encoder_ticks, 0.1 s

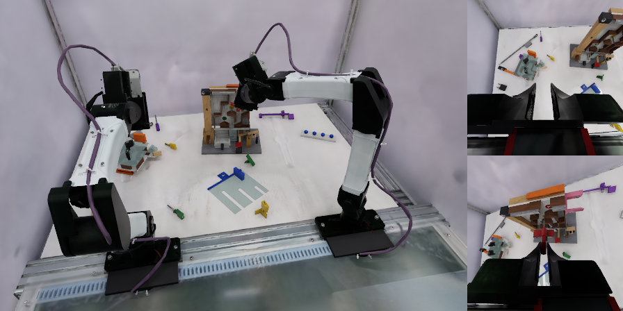R joints 45 95 80 -20 36 42, 390 -36 240, 89 5 -45, -11 -94 -32, 11. L joints -3 49 54 -31 1 0, 288 290 267, 89 -5 -44, -5 -100 1, 31. Camera -472 137 727, 76 -14 -63, -17 -98 0
2556,3124,2962,1825,2455,2528,11,2019,2604,2664,1690,2058,2046,31

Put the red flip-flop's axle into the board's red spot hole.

2557,3126,2972,1786,2465,2547,0,2019,2604,2664,1690,2058,2046,31
